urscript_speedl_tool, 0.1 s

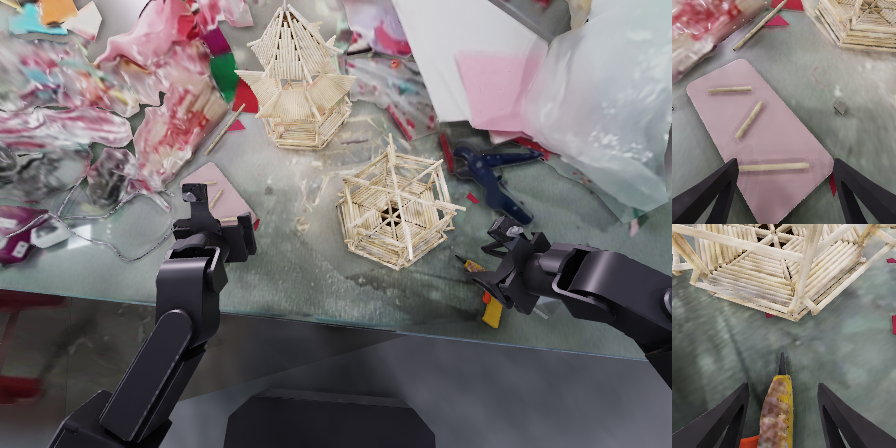R 221 512 135, -46 81 38, 62 -1 78, 53. L -211 517 222, -3 62 78, 100 -1 4, 72. Camera 551, -3 93 38, 100 3 0

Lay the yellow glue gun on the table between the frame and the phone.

speedl(in_tool([-0.006, 0.003, 0.017, 0.00, 0.00, 0.00]), a=5) # right
rq_move(116) # right
speedl(in_tool([-0.004, 0.003, -0.002, 0.00, 0.00, 0.00]), a=5) # left
rq_move(70) # left
